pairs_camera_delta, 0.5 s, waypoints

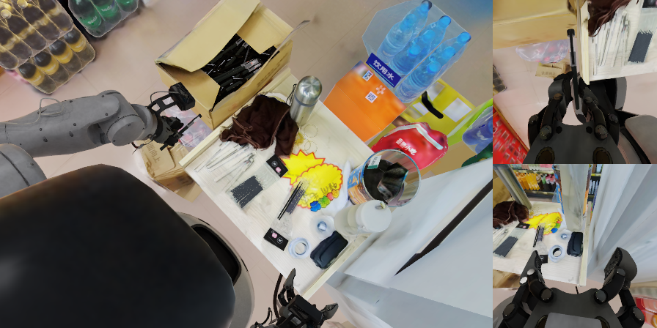R 172 297 909, 60 -70 40, 78 61 -11, 121. L -186 -82 998, 34 5 94, 62 74 -27, 8. Camera 1083, -1 -19 -98

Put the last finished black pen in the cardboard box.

L: position x=+12 y=-78 z=+1 rotation rx=-1.1 ry=+1.7 rz=+2.1 grip=-8
